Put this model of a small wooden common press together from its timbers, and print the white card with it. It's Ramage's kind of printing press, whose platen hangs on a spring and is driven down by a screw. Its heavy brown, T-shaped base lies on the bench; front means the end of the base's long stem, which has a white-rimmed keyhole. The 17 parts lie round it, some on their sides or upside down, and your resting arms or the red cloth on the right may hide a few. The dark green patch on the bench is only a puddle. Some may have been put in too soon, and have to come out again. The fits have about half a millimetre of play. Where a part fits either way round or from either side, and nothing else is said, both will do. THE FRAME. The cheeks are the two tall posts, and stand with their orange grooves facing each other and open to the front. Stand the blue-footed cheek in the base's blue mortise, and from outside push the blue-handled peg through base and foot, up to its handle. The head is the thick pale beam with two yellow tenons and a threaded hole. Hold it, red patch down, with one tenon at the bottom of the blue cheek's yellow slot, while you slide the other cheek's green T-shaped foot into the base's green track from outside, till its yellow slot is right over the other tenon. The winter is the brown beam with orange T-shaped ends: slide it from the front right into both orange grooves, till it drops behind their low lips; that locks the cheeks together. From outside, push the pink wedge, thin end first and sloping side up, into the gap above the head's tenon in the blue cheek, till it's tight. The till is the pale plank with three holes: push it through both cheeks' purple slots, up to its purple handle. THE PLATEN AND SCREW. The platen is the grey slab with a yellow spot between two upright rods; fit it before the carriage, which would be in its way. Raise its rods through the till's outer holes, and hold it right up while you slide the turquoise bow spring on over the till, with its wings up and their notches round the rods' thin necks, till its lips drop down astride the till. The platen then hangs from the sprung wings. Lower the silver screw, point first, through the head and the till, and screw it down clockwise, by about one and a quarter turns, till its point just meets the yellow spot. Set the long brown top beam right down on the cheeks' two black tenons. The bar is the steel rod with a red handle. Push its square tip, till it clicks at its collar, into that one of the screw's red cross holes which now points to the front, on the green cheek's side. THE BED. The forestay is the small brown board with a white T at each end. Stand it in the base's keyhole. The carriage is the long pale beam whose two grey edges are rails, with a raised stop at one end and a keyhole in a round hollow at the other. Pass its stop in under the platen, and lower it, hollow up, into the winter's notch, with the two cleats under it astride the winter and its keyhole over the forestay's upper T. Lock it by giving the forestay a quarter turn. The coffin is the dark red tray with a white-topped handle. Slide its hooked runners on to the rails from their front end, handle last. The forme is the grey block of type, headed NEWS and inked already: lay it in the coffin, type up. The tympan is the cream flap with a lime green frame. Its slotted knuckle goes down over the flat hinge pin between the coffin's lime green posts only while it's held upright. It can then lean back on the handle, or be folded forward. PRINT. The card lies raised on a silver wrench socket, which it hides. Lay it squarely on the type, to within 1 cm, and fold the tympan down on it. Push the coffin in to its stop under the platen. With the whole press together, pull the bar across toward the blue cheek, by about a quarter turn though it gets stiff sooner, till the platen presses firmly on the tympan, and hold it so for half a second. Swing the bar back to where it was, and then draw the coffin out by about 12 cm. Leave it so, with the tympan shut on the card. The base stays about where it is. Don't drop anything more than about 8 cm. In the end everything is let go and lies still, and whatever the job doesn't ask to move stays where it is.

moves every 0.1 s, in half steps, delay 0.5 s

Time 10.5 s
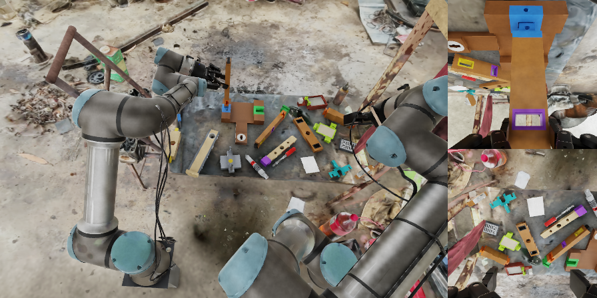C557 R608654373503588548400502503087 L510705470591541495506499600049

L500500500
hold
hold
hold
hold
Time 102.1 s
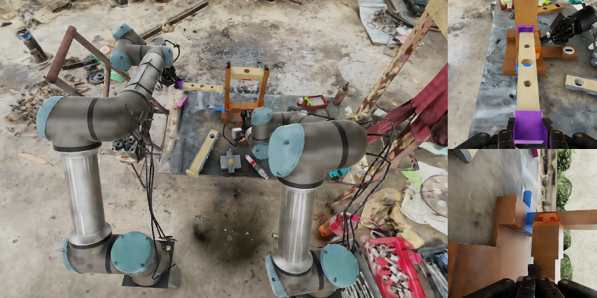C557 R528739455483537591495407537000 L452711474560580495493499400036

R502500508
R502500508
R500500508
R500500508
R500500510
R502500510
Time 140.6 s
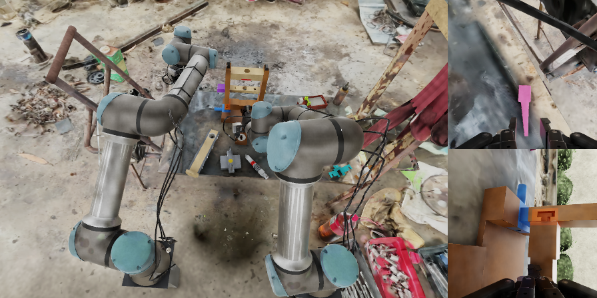C557 R528739462483538591495407537000 L452741489490598485416500554033

L500534496
L502522498
L502514498
L502508500500500500468
L502506500500500500468
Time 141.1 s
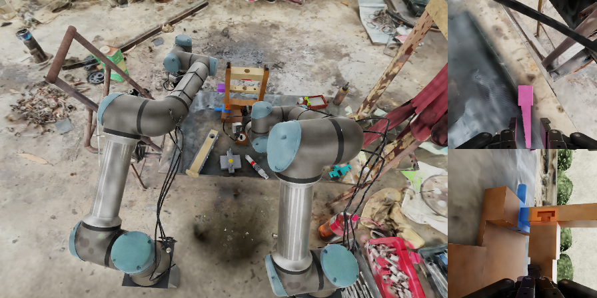C557 R528739462483538591495407537000 L452751488490598485417500556033

L502504500500500500468
hold
L502502500500500500475
L502502500500500500489
L502502500500500500490
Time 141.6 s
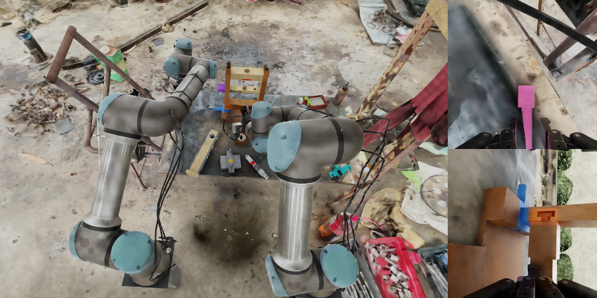C557 R528739462483538591495407537000 L452753488490598485417500556033

L502502500500502500490
hold
hold
hold
hold
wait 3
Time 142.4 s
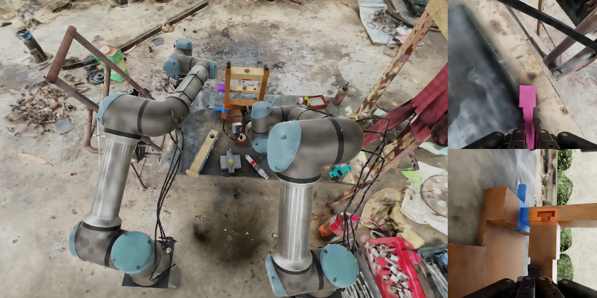C557 R528739462483538591495407537000 L452753488490598485417500556011

hold
R485484479508492502540 L502474496
R470466457514484501540 L502444496
R431444433528468503540 L513418475491504488490
R400426414540454504540 L524394461485510477490
R373412398552444504532 L543378426472518455490
R356404382558436501517 L553370397461526438490
R356396368562436499500 L562362373454530424490
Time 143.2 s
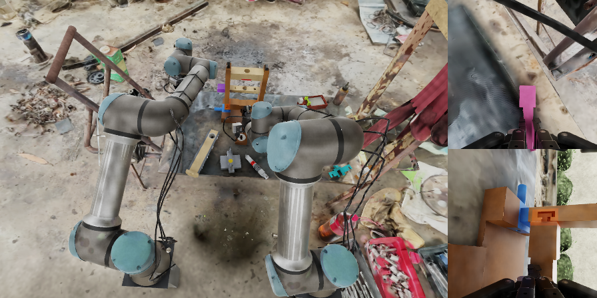C557 R528738461481536591495407536000 L452753488490598485417500556011

R359392358562436497500 L568356357450534416490
R369386348562440495500 L571354347448534414490
R379382341560444493500 L571352343448534412490
R391384349556450493500 L573354340448534412490
R399386356552456494500 L573354338448534412490
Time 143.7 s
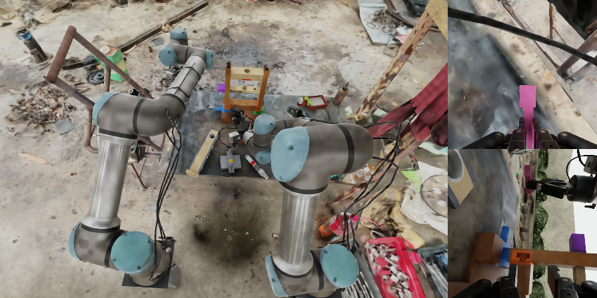C557 R511726448457514589491401511040 L458737478507596472425524561011

R411404392542464494500 L575358338448532412490
R418420422534472494500 L577360338448532412490
R442444453524480495500 L573376350452530420490
R461466474514488497500 L572392365457526428490
R477480487508494498500 L554424403470518449490
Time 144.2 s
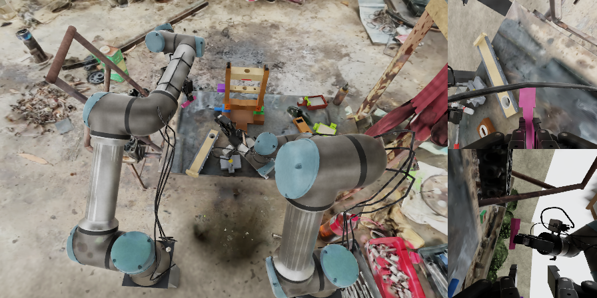C557 R492709425432490573490403477040 L469717454538573442458569559011

R488488495 L537450438480512467490
R494492496 L520472465489506482490
R498496498 L511486481494504490490
L506492492
L502496496
